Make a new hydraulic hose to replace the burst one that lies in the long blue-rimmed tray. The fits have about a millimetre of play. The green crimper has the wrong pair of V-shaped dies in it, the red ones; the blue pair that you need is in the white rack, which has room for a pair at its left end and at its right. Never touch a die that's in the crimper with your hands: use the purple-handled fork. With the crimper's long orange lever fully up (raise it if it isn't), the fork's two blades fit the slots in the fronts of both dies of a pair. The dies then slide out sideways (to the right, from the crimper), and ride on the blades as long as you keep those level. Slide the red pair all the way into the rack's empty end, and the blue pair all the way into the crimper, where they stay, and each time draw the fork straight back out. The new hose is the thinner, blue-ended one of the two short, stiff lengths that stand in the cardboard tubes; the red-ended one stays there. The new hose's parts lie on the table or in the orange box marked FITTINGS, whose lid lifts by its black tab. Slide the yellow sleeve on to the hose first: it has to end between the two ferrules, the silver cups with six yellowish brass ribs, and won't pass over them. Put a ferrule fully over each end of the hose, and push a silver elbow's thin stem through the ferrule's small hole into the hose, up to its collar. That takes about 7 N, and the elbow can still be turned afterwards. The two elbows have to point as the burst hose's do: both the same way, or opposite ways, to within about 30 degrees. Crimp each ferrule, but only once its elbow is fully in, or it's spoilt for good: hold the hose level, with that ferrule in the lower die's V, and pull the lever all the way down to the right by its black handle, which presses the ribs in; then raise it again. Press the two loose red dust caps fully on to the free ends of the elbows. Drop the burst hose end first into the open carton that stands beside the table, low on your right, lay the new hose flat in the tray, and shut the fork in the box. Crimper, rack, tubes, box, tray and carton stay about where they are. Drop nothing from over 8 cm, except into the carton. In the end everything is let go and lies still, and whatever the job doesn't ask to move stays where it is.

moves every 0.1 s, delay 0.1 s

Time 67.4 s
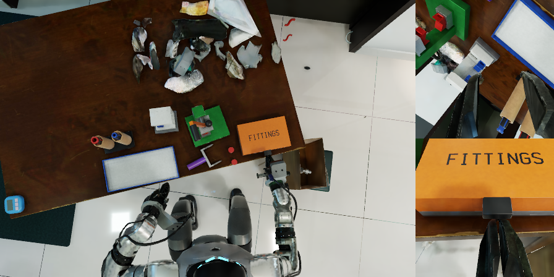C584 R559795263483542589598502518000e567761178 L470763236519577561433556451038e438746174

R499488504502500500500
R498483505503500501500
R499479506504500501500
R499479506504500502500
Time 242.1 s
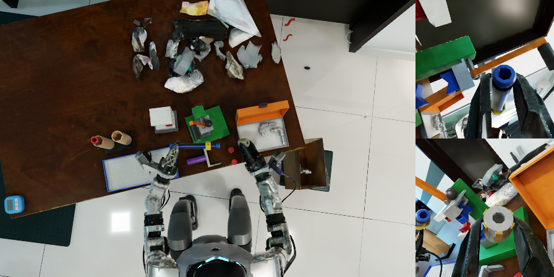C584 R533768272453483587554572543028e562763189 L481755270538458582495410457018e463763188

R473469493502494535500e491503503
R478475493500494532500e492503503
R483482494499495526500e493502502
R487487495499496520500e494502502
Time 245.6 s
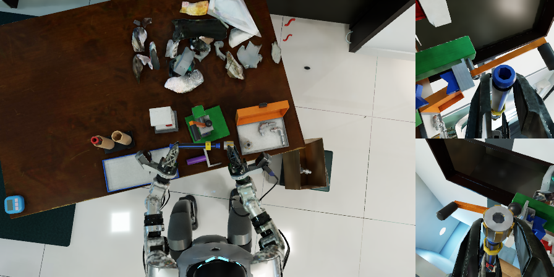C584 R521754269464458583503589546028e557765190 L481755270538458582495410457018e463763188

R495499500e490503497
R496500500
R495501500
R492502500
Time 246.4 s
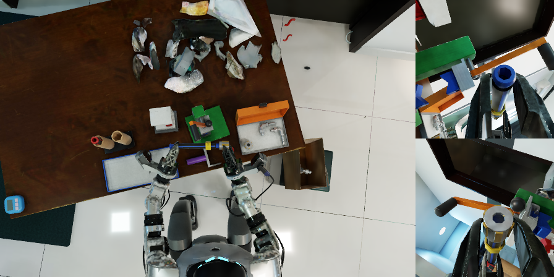C584 R517754269464458583503589546028e553766189 L481755270538458582495410457018e463763188

R492501500
R493501500
R493501500
R493501500
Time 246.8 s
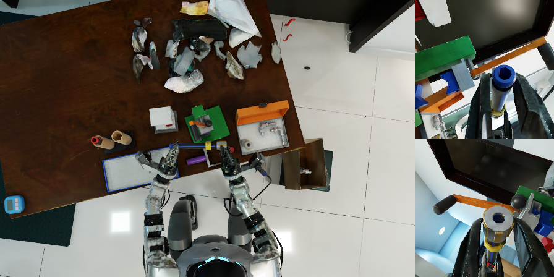C584 R515754269464458583503589546028e552767190 L481755270538458582495410457018e463763188

R494501499
R494501499
R494501499
R495501500
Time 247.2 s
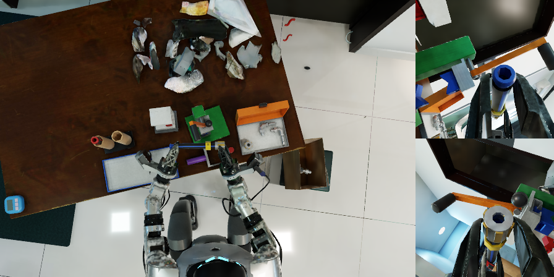C584 R514754269464458583503589546028e551767190 L481755270538458582495410457018e463763188

R495501500
R494500500
R494500499
R494501499
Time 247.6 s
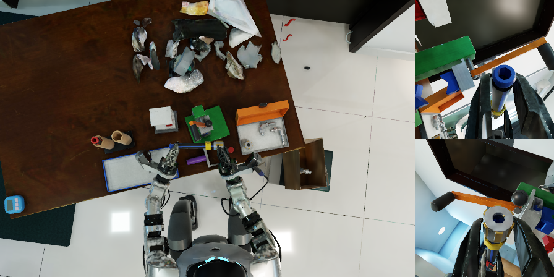C584 R513754269464458583503589546028e550767190 L481755270538458582495410457018e463763188

R494501499
R493501499
R493500499
R495500500
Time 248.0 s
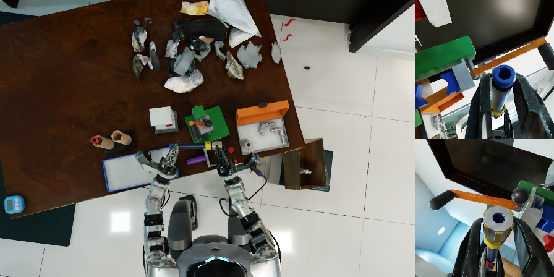C584 R512755269464458583503589546028e549767190 L481755270538458582495410457018e463763188

R496500500
R497500499
R497500499
R497500499
R497501499
R497500499
R497500499
R497500499
R497500499
R497500499
R497500499
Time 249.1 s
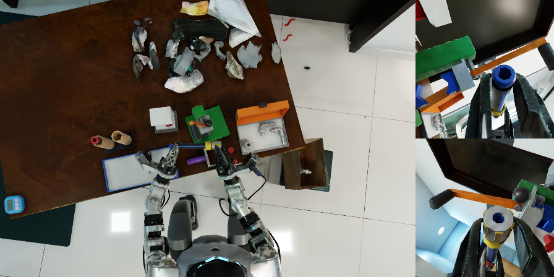C584 R511755269464458583504589546028e549767190 L481755270538458582495410457018e463763188

R498500499
hold
R499500500500499501514
R499500500500499501511
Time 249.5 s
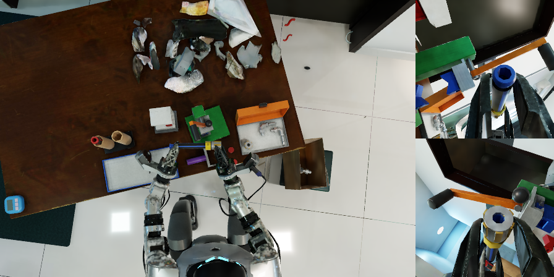C584 R511755269464458583504589546032e549767190 L481755270539458582495410457018e463763188

R500500500500500501506
hold
hold
hold
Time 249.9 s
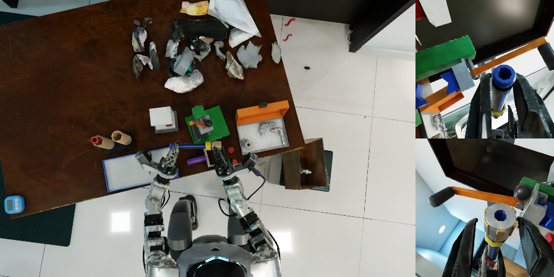C584 R511754269463458583503589546039e550767190 L481755270539458582495410457018e463763188

hold
R505502500499500497500e505500498
R515502499497501491500e516498493
R525502496495501482500e529496487
R529498492495502476500e537492483
R525495489495501475500e535490484
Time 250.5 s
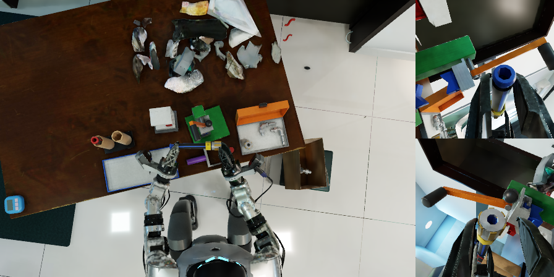C584 R518757268457471586520589540039e556766187 L481755270539458582495410457018e463763188

R517494491497501481500e524491488
R508494495499501490500e511495494
R504496499500501496500
R503498500
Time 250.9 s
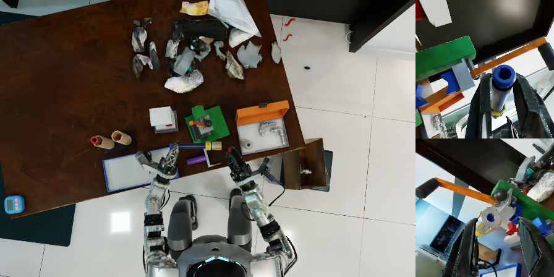C584 R521756265454480586534586538039e563763184 L481755270539458582495410457018e463763188

R504499501
R504499501
R504499501
R504499501
R503499500
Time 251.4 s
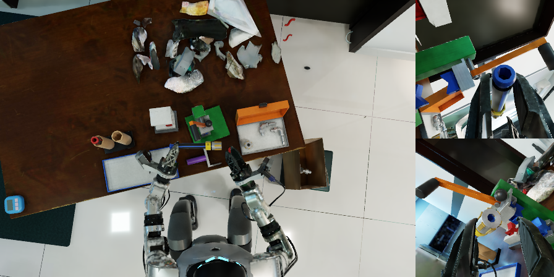C584 R521756265454481586535586538039e563763184 L481755270539458582495410457018e463763188

R502499500
hold
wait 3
R505510504499501493500e503498502
R519533515494504476500e511494508
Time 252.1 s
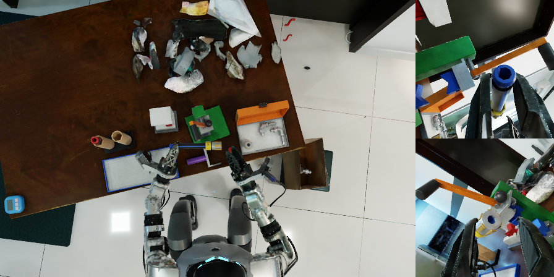C584 R522756265454481587537585538039e565762185 L481755270539458582495410457018e463763188

R543558528488510457500e519488515
R572568535484516445500e523484519
R588558532484520446500e521483518
R576537522488517460500e515487512
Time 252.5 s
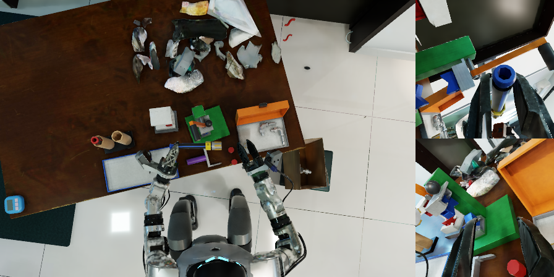C584 R542776276467520592583554517039e570759189 L481755270539458582495410457018e463763188

R544517511494510479500e507493506
R519506504498504493500
R508500502
R506498502
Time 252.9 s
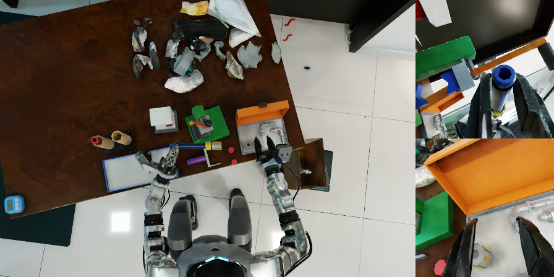C584 R552781278479530593592539508039e573756191 L481755270539458582495410457018e463763188

R505498502
R505498502
R505498502
R504499502
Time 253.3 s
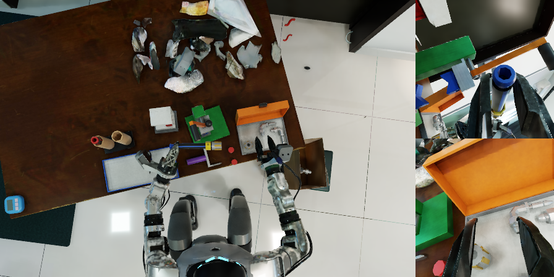C584 R553781278479530593592539508039e573756191 L481755270539458582495410457018e463763188

R502499502
hold
hold
R499507501498498494500e500499504
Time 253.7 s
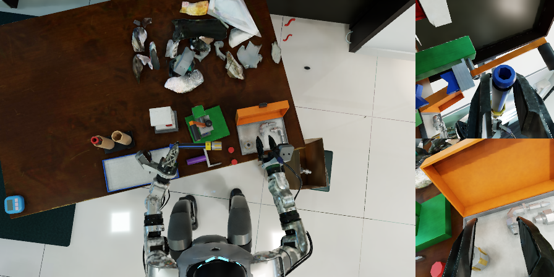C584 R553781278480530593592538508039e573756192 L481755270539458582495410457018e463763188

R500523502492492482500e502496511
R504538500486487471500e503492517
R509539497485489472500e503492515
R507526496490494483500e501496508
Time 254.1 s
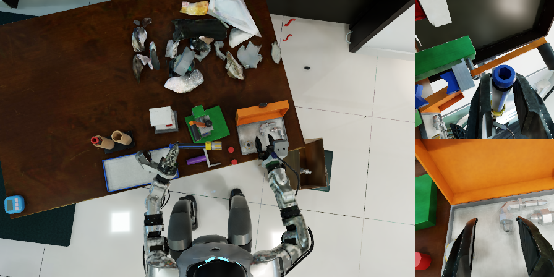C584 R555789279479546587598515515039e573755195 L481755270539458582495410457018e463763188

R503512497496498493500
R501504499
hold
hold
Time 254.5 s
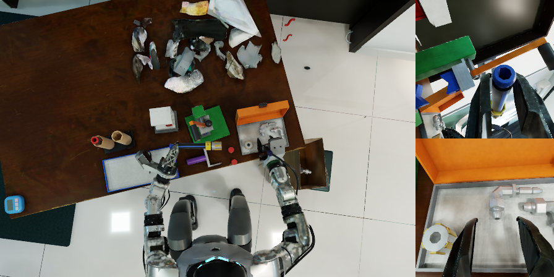C584 R556792278481550584598510517039e574754197 L481755270539458582495410457018e463763188

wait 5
R499501503500500500492
R498503506500499500492
R499505507
R500506506
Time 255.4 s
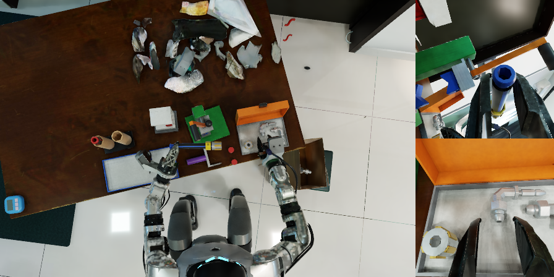C584 R555793280480550584598510518031e573754198 L481755270539458582495410457018e463763188

R500505505
R500504505
R500504505
R500504505
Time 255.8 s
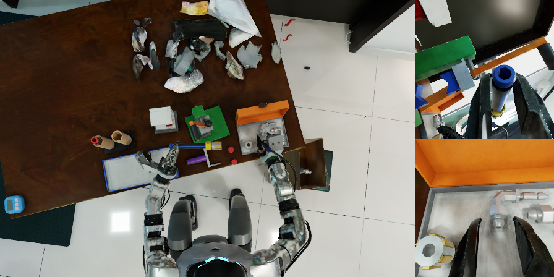C584 R555795282480550584598510517031e571755200 L481755270539458582495410457018e463763188

R499503504
R499502503
R499502503
R499502503
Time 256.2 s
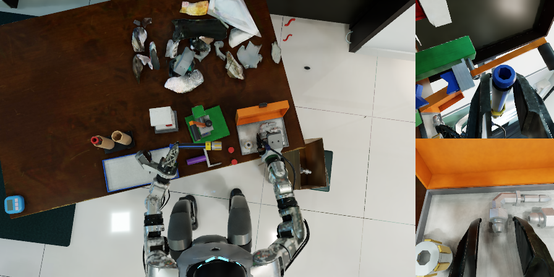C584 R555795283480550584598510517031e570755202 L481755270539458582495410457018e463763188

R499502503
R500502503
R499502504
R499502503
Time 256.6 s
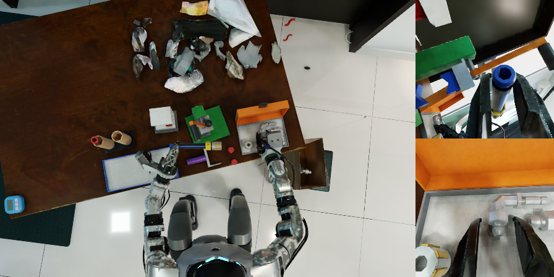C584 R555796284480550584598510517031e569755203 L481755270539458582495410457018e463763188

R499502503
R499502503
R499501504
R499501503
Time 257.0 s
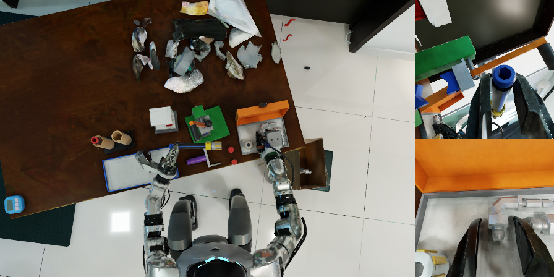C584 R554797285480550584598510517031e568755204 L481755270539458582495410457018e463763188

R499501502
hold
hold
hold
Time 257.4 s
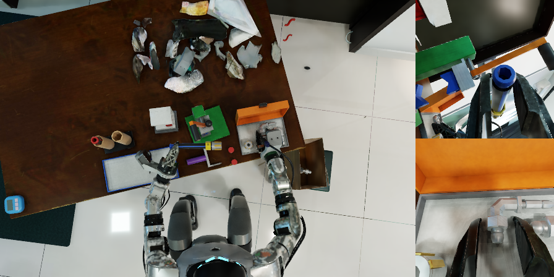C584 R555797285480550584598510517031e568755205 L481755270538458582495410457018e463763188

hold
R499500500501500500469
R499500500501500500469
R500500500500500500483
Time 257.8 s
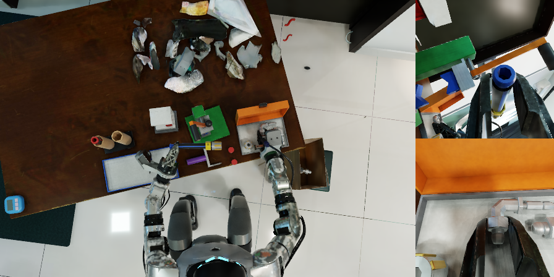C584 R554797286480550584598510517019e567755205 L481755270538458582495410457018e463763188

R501501500500500500483
R501501500500500500483
hold
hold
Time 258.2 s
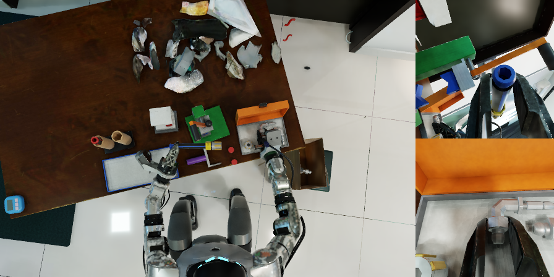C584 R554797286480549585598510518019e568755205 L481755270538458582495410457018e463763188

hold
R499497501501498499490e502499500
R496487504504491495490e505495502
R490475506509481490490e510490504
R485464505512472484490e514485505
R479462499513464480490e517480506
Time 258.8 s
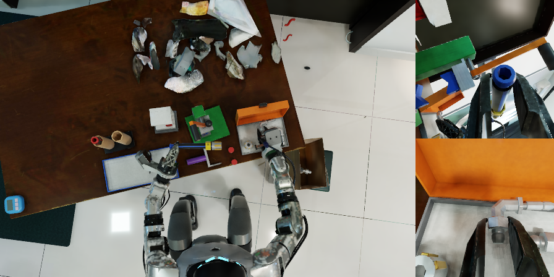C584 R552790287469545584593498536019e570751206 L481755270538458582495410457018e463763188

R478466490511460475490e518477505
R480475481507458473490e517475504
R486486473502458471490e516475503
R495494469499462471490e514476501
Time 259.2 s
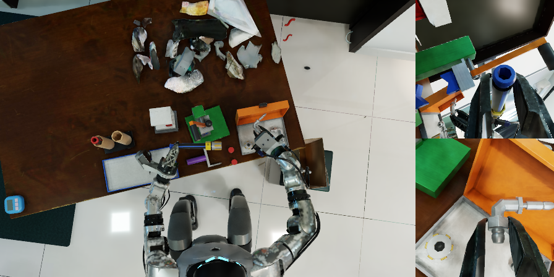C584 R547780282445552566559467574019e576744208 L481755270538458582495410457018e463763188

R504500468497468473490e512479499
R507503473496476478490e509483498
R507502482497485486490e506489499
R504500492498493494490e503494499
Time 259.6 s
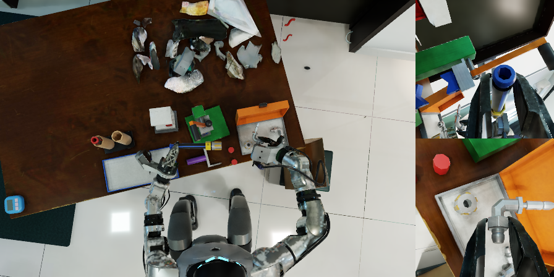C584 R549781273445571545520459589019e580737208 L481755270538458582495410457018e463763188

R502498498
R502497501
R503497502
R503497502
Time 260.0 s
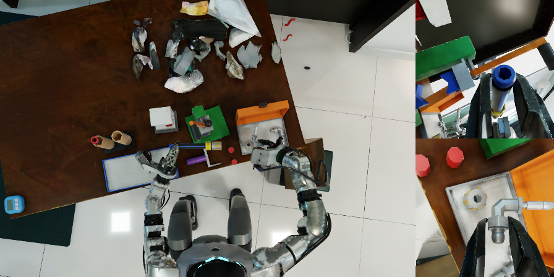C584 R549781272445572542517460590019e580736208 L481755270538458582495410457018e463763188

R503497502
R503497502
R503497502
R503497502
R503497502
R503497503
R502497502
R502497502
R501497502
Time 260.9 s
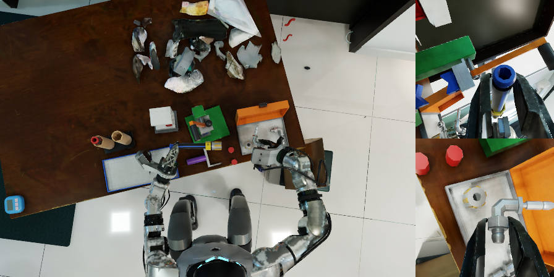C584 R549781272445572542517460590019e580736208 L481755270538458582495410457018e463763188

R501498502
R500498502
R501498502
R500497502
R500497502
R500497502
R500497501
R500497502
R497496502501499500490e500499500
R490493502503494498490e499497503
R481488501505487495490e498494507
R472485498508479490490e496491511
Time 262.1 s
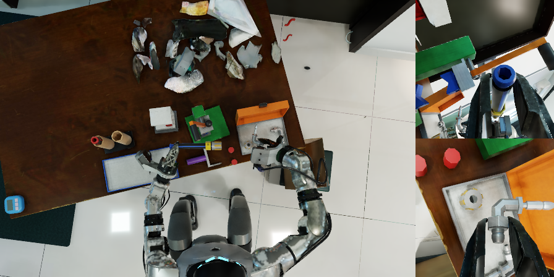C584 R548779273445572542513458590019e580735209 L481755270538458582495410457018e463763188

R466482494510472486490e494488514
R465481491511467481490e493484516
R467482488513464477490e492481517
R472484487514463473490e491478517
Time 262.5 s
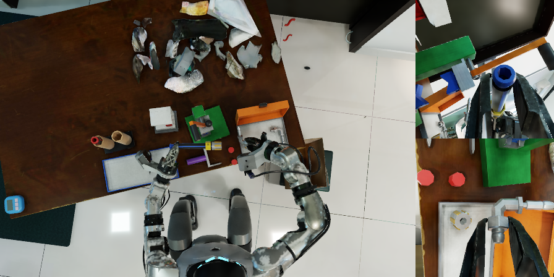C584 R534770272446578532468446578019e577729215 L481755270538458582495410457018e463763188

R479486485515463470490e490476515
R487486487517464467490e490474513
R495487489517466465490e490473511
R503486494518470464490e490473509
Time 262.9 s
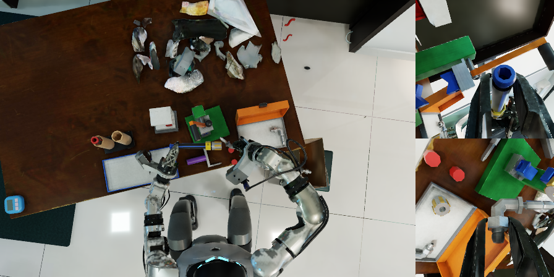C584 R528762268465589529421455541019e574720220 L481755270539458582495410457018e463763188

R509485498518474465490e491474506
R510484498516476467490e492475504 L499502501
R511484500515480470490e492478502 L498503502
R511485502513484474490e493482501 L497503502
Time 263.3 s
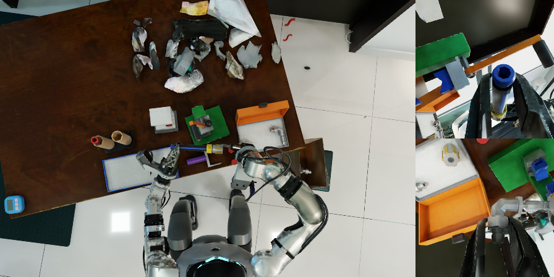C584 R532755269492590543401487509019e571711222 L482754269539456581493411455018e463763188

R508488503510488481490e495486500 L497504502
R506491503507493488490e496491500 L499502500
R504496503503498494490e498496501
R502498503501500497490
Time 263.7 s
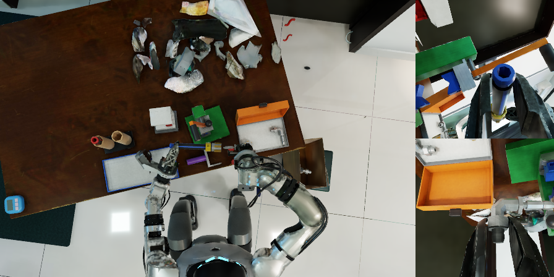C584 R533752268500587549400503496019e570707222 L481756271538459583495410457018e463763188

R501498503
R501498503
R500498503
R500498503
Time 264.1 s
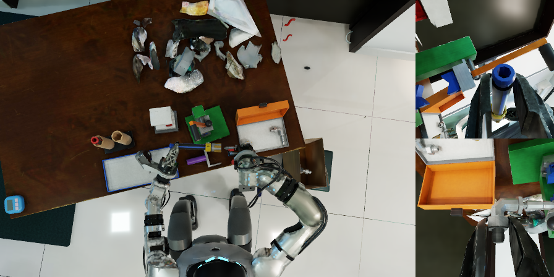C584 R533752268501587549400504496019e570706222 L481755270538459583495410457018e463763188

R500498503
R500498503
R500498503
R500498503
R500498503
R500498502
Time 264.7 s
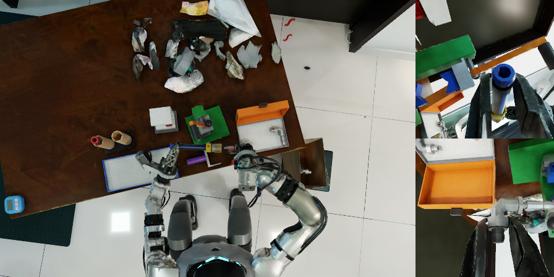C584 R533752269502587550400504496019e570706222 L482755270539458582495410457018e463763188

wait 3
R500500500
R499501499501502500490
R499501498500503500490
R499502497500503500490
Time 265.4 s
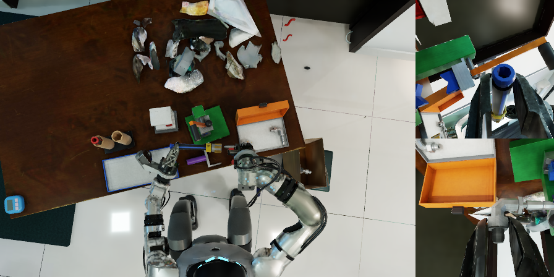C584 R533751269503586551400504498019e569706222 L481755270538458582495410457018e463763188

R499503496499503501490
R498503495
R499503495499503500490
R499503495498503500490
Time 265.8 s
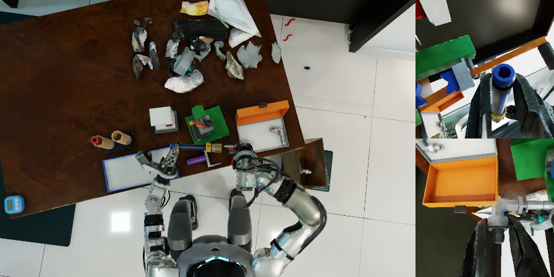C584 R533751269505585552400504502019e569707222 L481755270538458582495410457018e463763188

R497503496498503501490
R495504496
R493504496
R493503497
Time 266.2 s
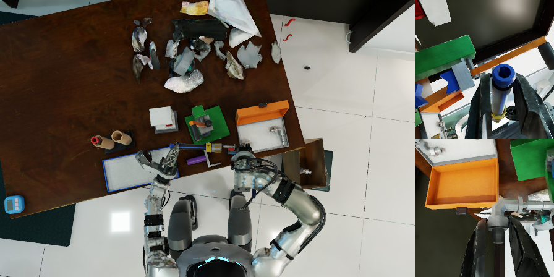C584 R532752268506586551400504505019e569707222 L481755270538458582495410457018e463763188

R494503498
R495502498
R494502498e495494501
R495502498e495494501
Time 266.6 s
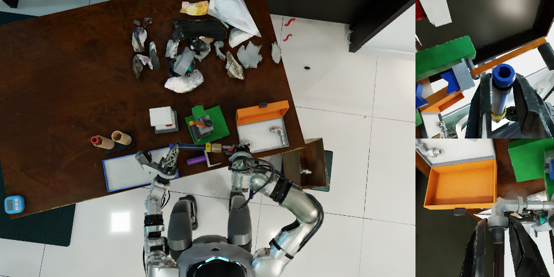C584 R531752268507586551400505505019e568707223 L481755270538458582495410457018e463763188

R494503498
R494504498
R493502498
R495501499
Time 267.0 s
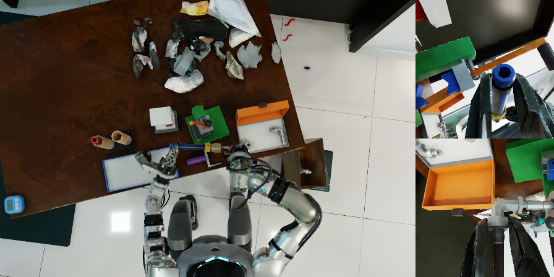C584 R529752268507586550400505505019e566705224 L481755270538458583495410457018e463763187

R496500499
R496500500
R495500500
R495500500
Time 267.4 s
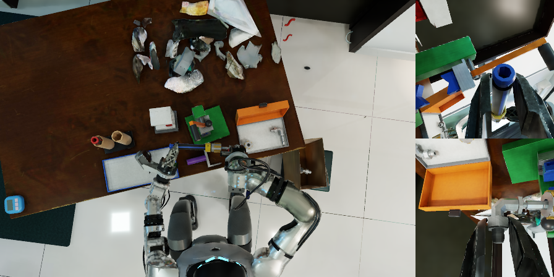C584 R528753267506586550400505504019e565705224 L481755270538458583496410457017e463763187

R495500500
R496499500
R498499500e497494500
Re498494499
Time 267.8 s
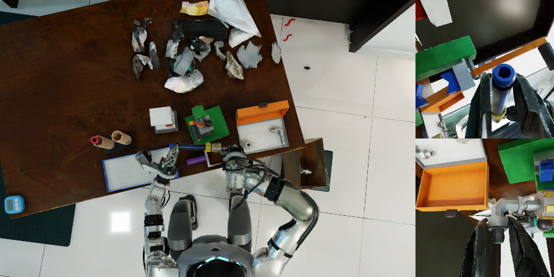C584 R527752267506586550400505504019e564705225 L481755270538458582495410457017e463763187

hold
hold
hold
hold
